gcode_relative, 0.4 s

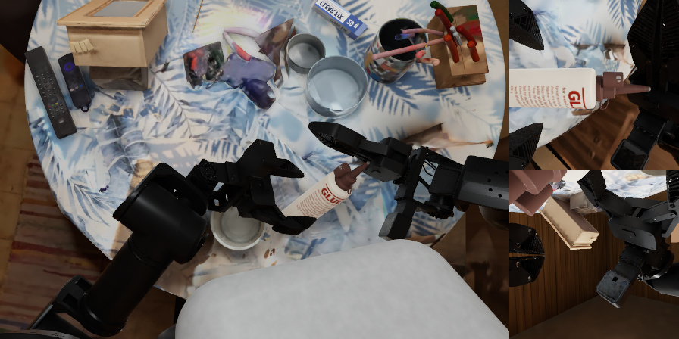R 370 -53 236, 36 93 7, -1 -8 100, 0. L 259 -69 118, 4 -85 -53, -91 -24 32, 92. Camera 169 40 896, 18 1 -98, 6 -100 0

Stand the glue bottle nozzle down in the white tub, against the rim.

T2 G91 G1 X1.0 Y-23.1 Z-14.8
